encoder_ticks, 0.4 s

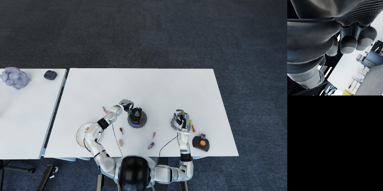R joints 1 -51 -2 -12 17 2 -12, 352 -217 273, 51 84 19, 66 -52 54, 16, tips -41 79 127, -39 108 127, -32 75 77, -47 78 73, -57 81 60. L joints -72 54 -73 8 -15 19 -26, 382 73 185, -18 -47 -86, 95 -30 -3, 13, tips 15 82 129, 12 109 128, 14 81 76, 29 84 75, 42 84 66. Camera -6 -28 1121, 48 2 -88, 8 -100 2
2054,1463,2022,1907,2243,2069,1908,16,-41,79,127,-39,108,127,-32,75,77,-47,78,73,-57,81,60,1224,2661,1218,2141,1875,2268,1747,13,15,82,129,12,109,128,14,81,76,29,84,75,42,84,66

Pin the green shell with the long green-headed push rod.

2054,1463,2022,1907,2243,2069,1908,20,-41,79,126,-39,107,127,-32,75,77,-47,78,73,-57,81,60,1236,2655,1215,2141,1880,2265,1763,0,15,82,129,12,109,128,14,81,76,29,84,75,42,84,66
